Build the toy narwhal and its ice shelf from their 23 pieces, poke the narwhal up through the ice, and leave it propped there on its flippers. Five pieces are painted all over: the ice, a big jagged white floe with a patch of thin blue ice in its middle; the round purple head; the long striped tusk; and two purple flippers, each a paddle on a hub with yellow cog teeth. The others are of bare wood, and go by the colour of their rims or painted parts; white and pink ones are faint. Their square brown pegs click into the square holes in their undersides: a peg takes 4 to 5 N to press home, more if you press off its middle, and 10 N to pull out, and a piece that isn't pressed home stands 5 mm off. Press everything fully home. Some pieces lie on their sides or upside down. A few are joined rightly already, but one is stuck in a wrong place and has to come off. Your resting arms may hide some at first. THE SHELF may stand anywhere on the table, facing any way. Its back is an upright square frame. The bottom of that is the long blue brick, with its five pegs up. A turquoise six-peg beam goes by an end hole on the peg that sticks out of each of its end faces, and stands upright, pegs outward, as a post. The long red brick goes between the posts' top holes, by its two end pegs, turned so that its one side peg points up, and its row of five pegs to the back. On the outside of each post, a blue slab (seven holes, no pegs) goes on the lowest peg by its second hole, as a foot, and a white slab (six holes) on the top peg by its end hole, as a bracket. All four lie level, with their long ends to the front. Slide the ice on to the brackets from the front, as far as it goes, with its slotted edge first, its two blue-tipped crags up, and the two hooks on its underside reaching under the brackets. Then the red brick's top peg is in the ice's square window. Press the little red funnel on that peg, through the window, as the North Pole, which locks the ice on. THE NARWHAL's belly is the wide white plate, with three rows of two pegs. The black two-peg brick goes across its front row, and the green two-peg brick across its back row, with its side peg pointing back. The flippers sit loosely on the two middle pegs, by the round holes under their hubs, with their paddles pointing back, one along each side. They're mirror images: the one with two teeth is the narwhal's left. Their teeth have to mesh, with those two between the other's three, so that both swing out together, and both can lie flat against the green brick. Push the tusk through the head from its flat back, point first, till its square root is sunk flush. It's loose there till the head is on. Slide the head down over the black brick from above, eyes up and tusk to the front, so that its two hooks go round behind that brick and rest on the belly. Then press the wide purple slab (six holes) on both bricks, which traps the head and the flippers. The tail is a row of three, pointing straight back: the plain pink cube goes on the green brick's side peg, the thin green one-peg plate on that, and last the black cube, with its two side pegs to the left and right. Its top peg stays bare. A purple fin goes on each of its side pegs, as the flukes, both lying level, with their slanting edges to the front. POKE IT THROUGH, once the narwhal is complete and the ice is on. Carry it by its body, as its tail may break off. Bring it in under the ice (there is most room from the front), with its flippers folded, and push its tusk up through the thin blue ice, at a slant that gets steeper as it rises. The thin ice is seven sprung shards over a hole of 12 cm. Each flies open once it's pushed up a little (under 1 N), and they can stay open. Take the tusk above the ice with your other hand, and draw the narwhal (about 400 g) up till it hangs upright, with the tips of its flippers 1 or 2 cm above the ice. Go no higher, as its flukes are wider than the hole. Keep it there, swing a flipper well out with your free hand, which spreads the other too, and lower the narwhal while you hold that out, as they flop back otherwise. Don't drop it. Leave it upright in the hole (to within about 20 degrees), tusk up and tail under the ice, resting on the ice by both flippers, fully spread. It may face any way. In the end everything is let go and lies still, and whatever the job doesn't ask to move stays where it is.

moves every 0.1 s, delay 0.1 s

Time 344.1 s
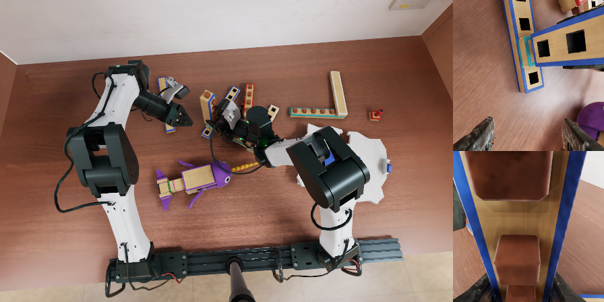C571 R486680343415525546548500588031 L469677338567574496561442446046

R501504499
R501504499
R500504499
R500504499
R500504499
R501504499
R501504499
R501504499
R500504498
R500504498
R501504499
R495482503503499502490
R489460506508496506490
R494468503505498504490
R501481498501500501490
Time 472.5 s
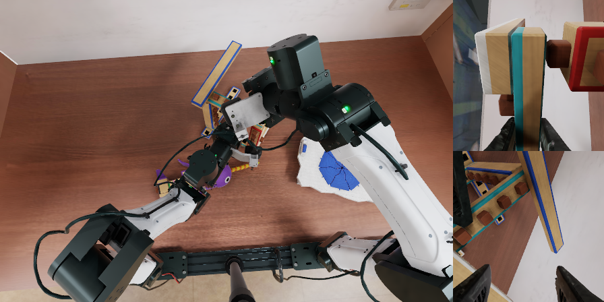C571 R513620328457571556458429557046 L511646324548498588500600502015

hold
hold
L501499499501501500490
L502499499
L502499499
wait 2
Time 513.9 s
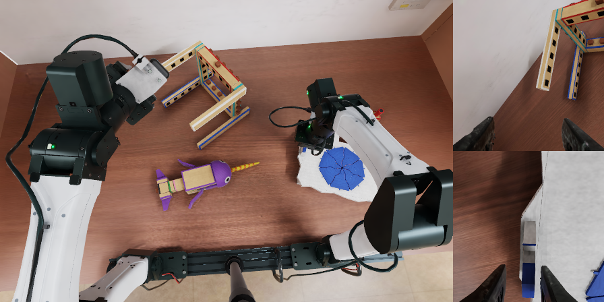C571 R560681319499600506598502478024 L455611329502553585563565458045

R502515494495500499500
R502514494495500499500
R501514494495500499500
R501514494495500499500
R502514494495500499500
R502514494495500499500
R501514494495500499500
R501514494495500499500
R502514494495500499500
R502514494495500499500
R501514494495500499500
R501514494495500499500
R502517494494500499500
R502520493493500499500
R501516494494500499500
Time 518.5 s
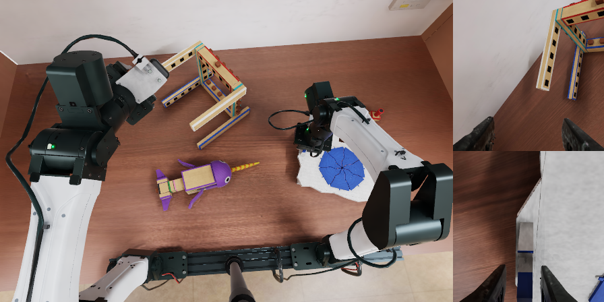C571 R561684318500600502597501478024 L455611329502553585563565458045

R501503500
hold
R501501500500500500476
R501500500500500500476
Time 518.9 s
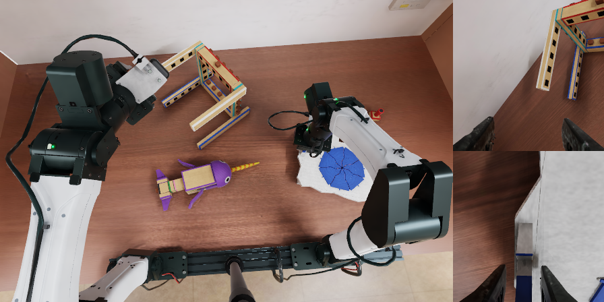C571 R561685318500600501597500478009 L455611329502553585563565458045

R501500500500500500492
R500500500500500500492
R500500500500500500492
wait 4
R499480505504500500492 L505497492504501502500
R498459511507500501492 L510495483508502504500
R491448521511503504492 L524503475508506506495
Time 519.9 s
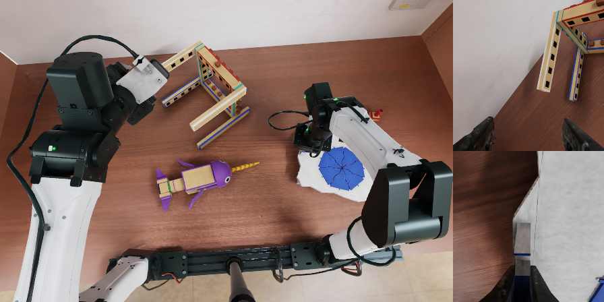C571 R561683317500600499597500478009 L456610327503549587562567460045

R484442533517506507492 L534513473507510507495
R477447541519510509492 L543525473506513509492
R473454542518512509492 L547532473505514510494
R469451540517513509492 L550533471506514511492
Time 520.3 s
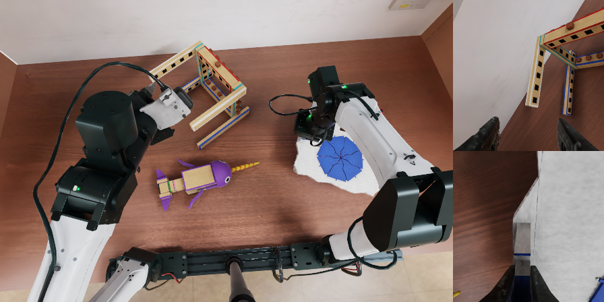C571 R555671327494599513595510471009 L471615317514540591552575459036

R468449538517513510492 L549531470507514511494
R466447535516513511492 L548531470507513511492
R466447532515514512492 L547531471507513511495
R465445529515513514492 L544536476505511513500
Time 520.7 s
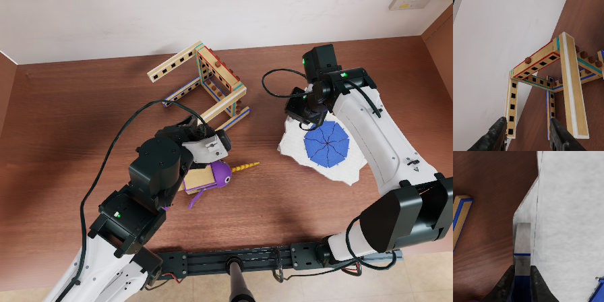C571 R545657337487595530589524462009 L491624307530533590537583457026

R465444526514513515492 L542541480503510514500
R465442522514512516492 L534535484503508513500
R464441519513512517492 L527530486503506512500
R464439515513511518492 L517520490503504509500
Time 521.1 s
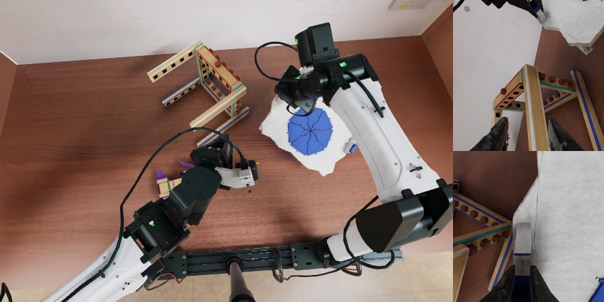C571 R534642344478588543580541456009 L504633300539532587523588458026

R464438513512511519492 L512515493502503507500
R464437509512510519492 L508512496500503505500
R464436507511509520492 L509511496499504503500
R465435503510508521492 L507510497499503503500
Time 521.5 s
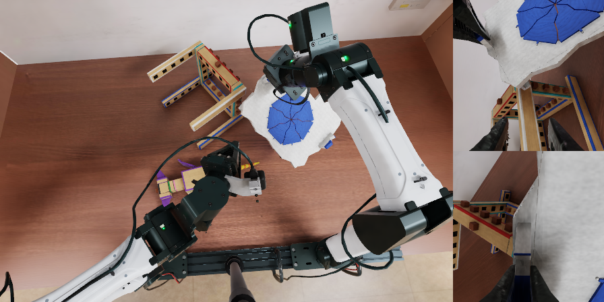C571 R523626347469578554566559454009 L507634298540531586520589459026

R467435500510508522492 L506510497499503503500
R468435495509507523492 L504510498498502503500
R468433492508506524492 L504510498498502503500
R470430488508505525492 L504509498499502502500
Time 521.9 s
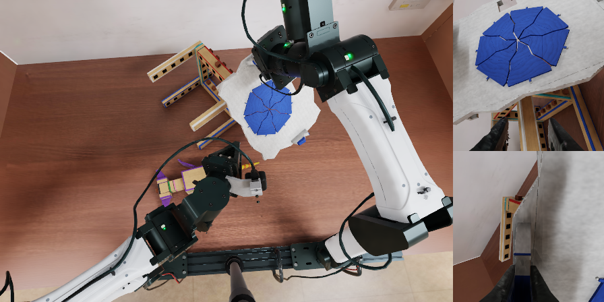C571 R513610346458566562549574454009 L508635298541531586519589459026

R471430486508504525492 L503509499499502502500
R475436483506503524492 L503509499499502503500
R478438482505502523492 L503509499498502503500
R486437477506501521492 L503508499498502503500
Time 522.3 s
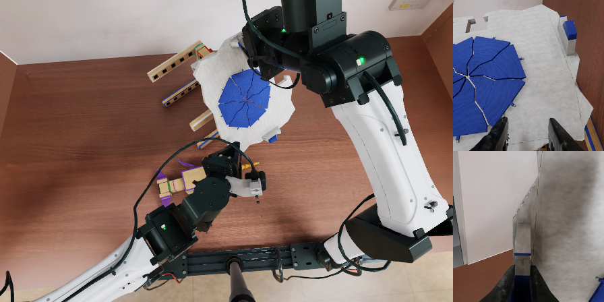C571 R505594343448553567530585456009 L508635298541531586519589459026

R492434473508500520492 L503508499498502502500
R496446476507500516492 L503508499499502502500
R498452478507499513492 L504508499499502502500
R500473487504501508492 L503508499499502502500
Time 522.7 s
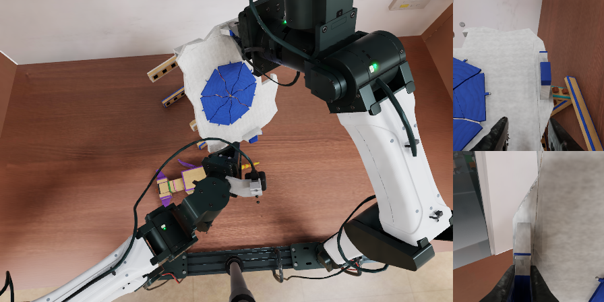C571 R502587340444547568518588455009 L508635298541531586519589459026

R500491496501502503492 L503508499498501502500
R501496498 L503508498498502503500
R501498499501502500492 L503508499498502502500
R501495498 L503508499498502502500
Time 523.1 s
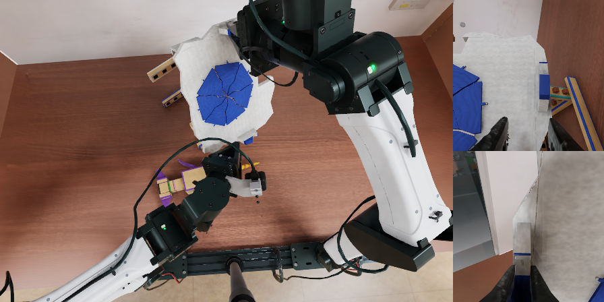C571 R502588340444548568517587453009 L508635298541531586519589459026

R501489497503501501492 L503507499
R501490496 L504507499499502502500
R500489496 L504507498499502502500
R500490496 L503507499499502502500
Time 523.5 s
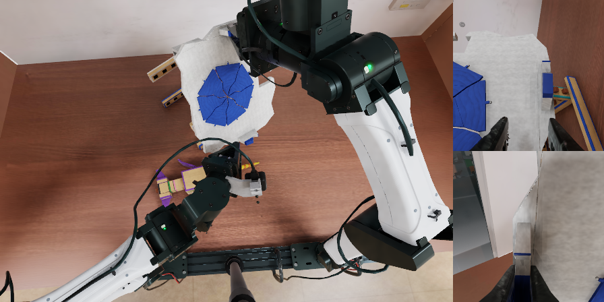C571 R502588341445548569517587453009 L508635298541531586519589459026

R500489496 L503508499499502502500
R500489496 L503508499499502502500
R500489496 L503508499498501502500
R500489496 L503508499498502502500
R500489496 L503507499498502502500
R500489496 L503507499498502502500
R500489496 L504507498498502502500
R500489496 L504507498498502502500
R503478492505500503492 L503509498498501503500
R506466487508500505492 L502510498498501503500
R509455483510500506492 L502512498497502504500
R512443479513500508492 L502513497497502505500
R509456483510500506492 L502511498497502503500
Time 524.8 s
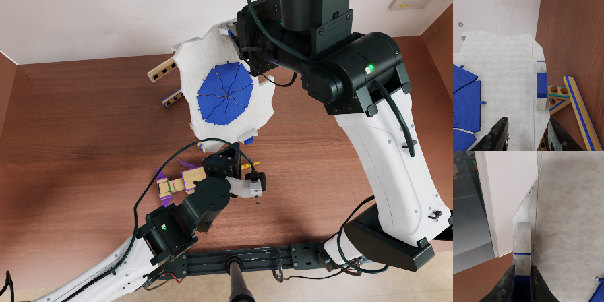C571 R502584340444544570515589456009 L507636298540533585517589458026

R506476488506500503492 L503507499
R503490494502500501492 L503506499499501502500
R502491494 L503506499
R501496496 L504505500
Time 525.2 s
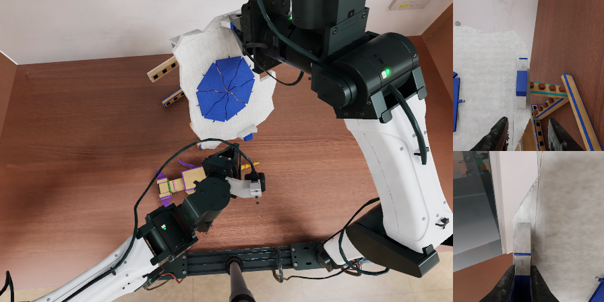C571 R503582339444542571514590458009 L507636298540533585517589458026

R500499498500500500492 L504505499499502501500
R500501498 L504504499
R500498497500500500492 L504504500
R499500499 L504503500
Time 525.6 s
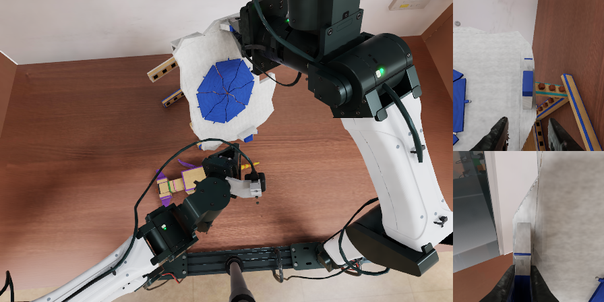C571 R502584339444544570515589456009 L507636298540533585517589458026

R499502500500500500492 L504503500500501500500
R498505501499500499492 L504502500
R498502500 L504503500
L503505499
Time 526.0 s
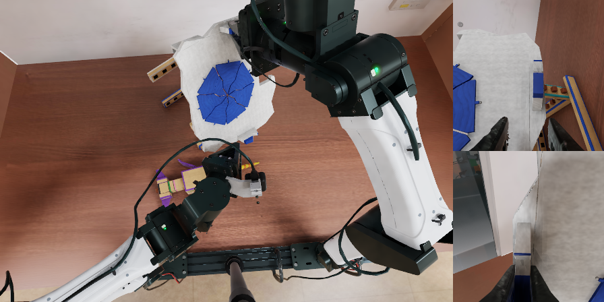C571 R502586340445546570516588455009 L508636298541532586518589458026

R499497499 L504505499
R499497499 L504505499
R499497498 L504505499
R500497498 L504505499
R500496498 L504505499
R500496498 L503505499
R500496498 L502503499
